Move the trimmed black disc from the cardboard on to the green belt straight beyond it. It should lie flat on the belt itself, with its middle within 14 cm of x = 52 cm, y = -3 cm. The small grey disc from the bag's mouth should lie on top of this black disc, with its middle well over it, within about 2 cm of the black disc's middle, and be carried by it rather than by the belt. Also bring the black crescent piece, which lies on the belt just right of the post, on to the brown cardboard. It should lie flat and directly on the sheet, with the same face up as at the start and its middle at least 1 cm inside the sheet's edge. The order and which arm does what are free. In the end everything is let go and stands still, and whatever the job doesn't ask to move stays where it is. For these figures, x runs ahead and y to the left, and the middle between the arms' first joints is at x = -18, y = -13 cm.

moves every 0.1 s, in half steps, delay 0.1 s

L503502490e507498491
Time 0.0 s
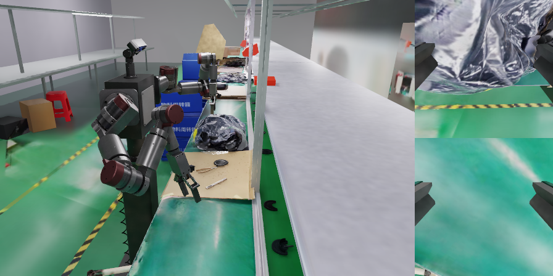C521 R490662506531595497553479418082e447619465 L512639739500600499489498401082e497593781

L514504456502496498500e525494465
L524508419506490495500e545486431
L531510390509490491500e557476404
L531510372513488487500e556466382
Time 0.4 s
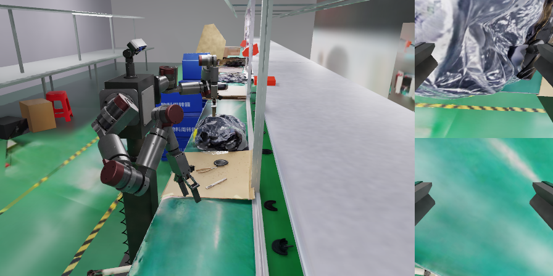C521 R490662506531595497553479418082e447619465 L515642725502600504498504400082e503590770

L527508367512488481500e549458368
L521506371512492477500e535456370
L515504388510494475500e520458379
L511500412508496477500e508464403
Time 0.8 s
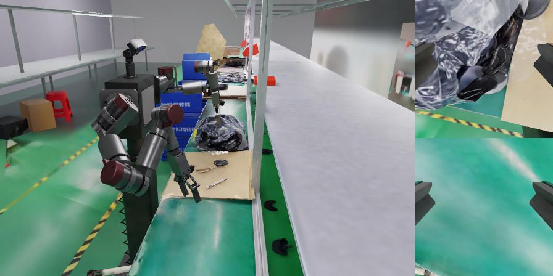C521 R490662506531595497553479418082e447619465 L520645701516598514511512401082e511583748

L506498443505500485500e504476437
L501496474501502494500e499490474
L501496492
L502496496
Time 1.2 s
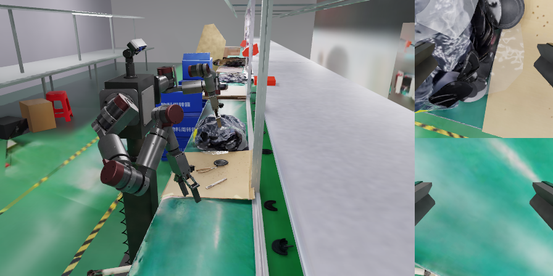C521 R490662506531595497553479418082e447619465 L521645694522596516512513402082e512580738

L499496494
L499498494
L500498496
L500496496
L502496496
L502498496
L499498494
L499496494
L500496496
L500496496
L499498494
L503504488500500496500e499500490
L513518471501498492500e499502474
L523536447501496486500e497504452
L529554427500498478500e495508434
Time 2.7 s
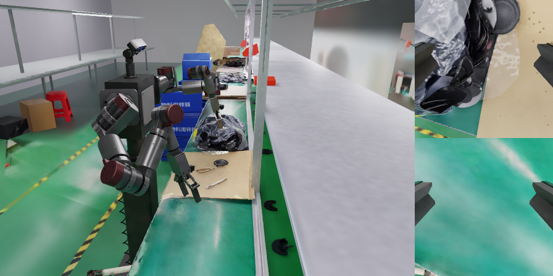C521 R490662506531595497553479418082e447619465 L524649689527595517517513402082e511580732

L533566410501502470500e490512419
L534572398499508466500e483516407
L525572389495514466500e477520408
L517570386493520469500e471522410
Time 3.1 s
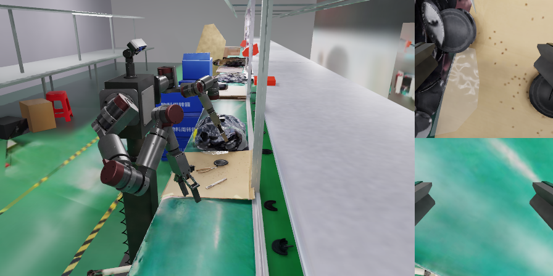C521 R490662506531595497553479418082e447619465 L532664669549586514517507402082e509584716

L505562391493524473500e468522419
L494552402494524477500e469520429
L488538421494522482500e472516446
L487520451497516490500e483508468
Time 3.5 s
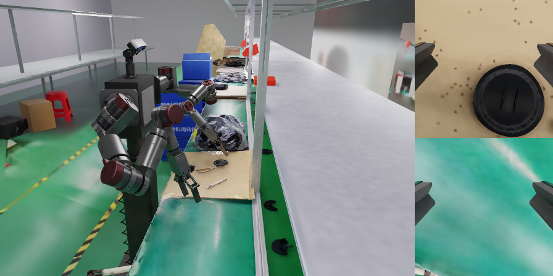C521 R490662506531595497553479418082e447619465 L532676650565576502502500400082e504587703

L494506477500508496500e493502487
L497498490
L497496494
L497496492
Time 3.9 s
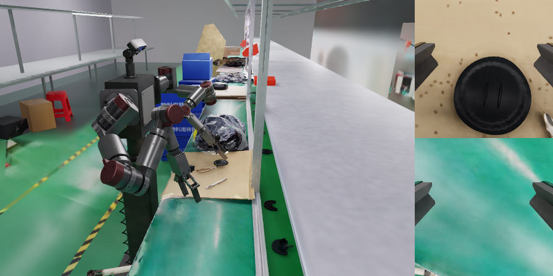C521 R490662506531595497553479418082e447619465 L532677648566575500500500400082e502589700

L499496492
L499496494
L497496494
L497496494
L499496494
L499496494
L497496492
L497496492
L499496494
L499496494
L499510490e495506494
L502532482e491520487
L500536482e489522487
L497518488e493512493
L497502492
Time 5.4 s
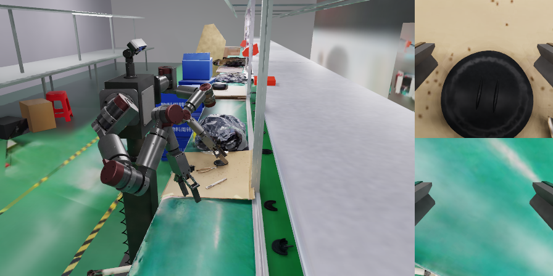C521 R490662506531595497553479418082e447619465 L532683647566575500500500400082e501592699

L497496492
L499496492
L499496494
L499496494
L497496494
L497496492
L499496492
L497496494
L497496494
L499496492
L499496492
L497496494
L497502494
L497510494
L491512495
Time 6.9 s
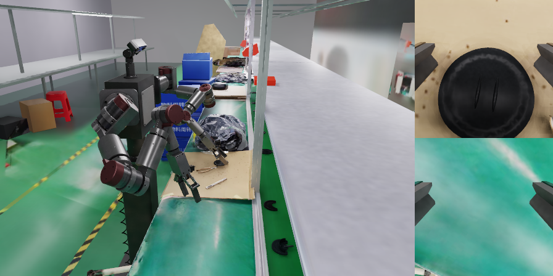C521 R490662506531595497553479418082e447619465 L532685647566575500500500400082e501593698

L487510493
L487504493
L485498493
L489496493
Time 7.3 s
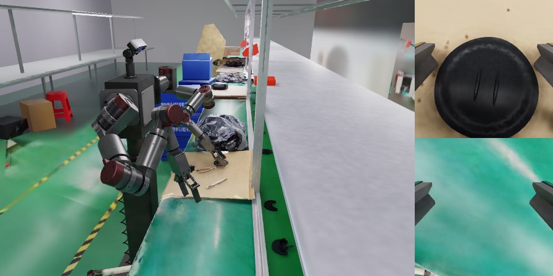C521 R490662506531595497553479418082e447619465 L530687647566575500500500400082e500594698

L493496493
L495496492500502500495
L497496494500502500495
L499496494498500500489e500508502
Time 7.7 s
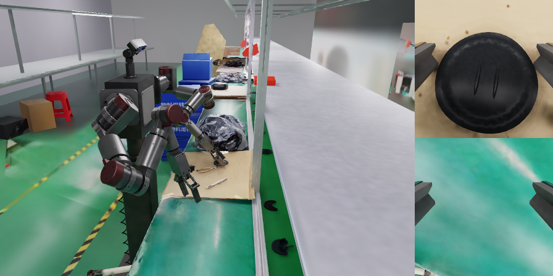C521 R490662506531595497553479418082e447619465 L530686647566575500500500400080e500595698

L497496492498500500489
L495500492500502500490
L497498492500502500495
L497496492500502500495
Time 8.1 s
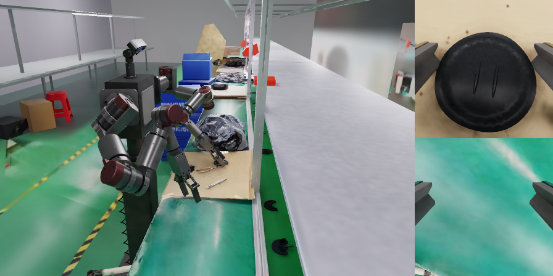C521 R490662506531595497553479418082e447619465 L529686647566575500500500400078e500595698

L499486494498500500495
L501474494498500500505
L503468494
L505466493
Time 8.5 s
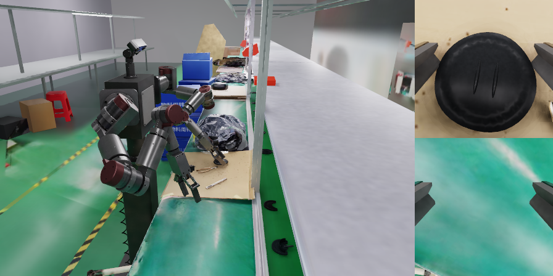C521 R491662506531595497553479418082e447619465 L529683646565576500500500400079e500593698

L505466491
L507468493
L508470495
L510470495
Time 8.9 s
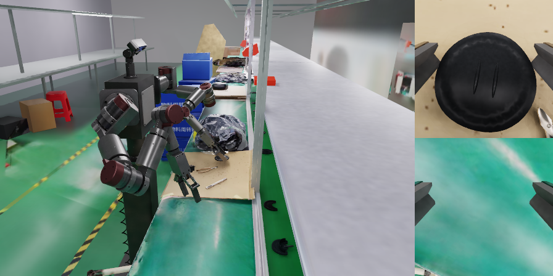C521 R491662506531595497553479418082e447619465 L531678647565576500500500400079e502590699

L512468495
L512468495
L510468495
L510468495
